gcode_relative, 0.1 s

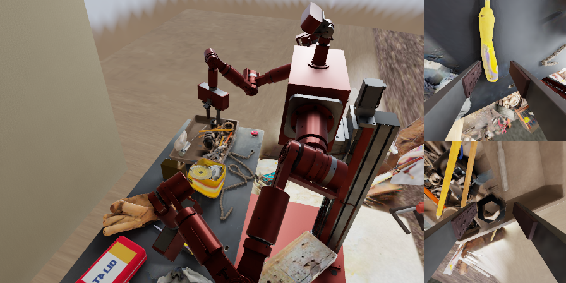R 410 -216 48, 0 -1 -100, 88 -48 0, 58. L 289 459 41, -15 -28 -95, -26 -91 31, 45. Camera 86 934 865, 21 -75 -63, -96 -27 -1

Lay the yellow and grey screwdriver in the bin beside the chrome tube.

T1 G91 G1 X-0.5 Y-0.4 Z-0.4 A0.0 B0.0 C0.0 S56.8
T2 G91 G1 X1.1 Y0.0 Z-0.9 A0.3 B-0.4 C0.2 S45.9
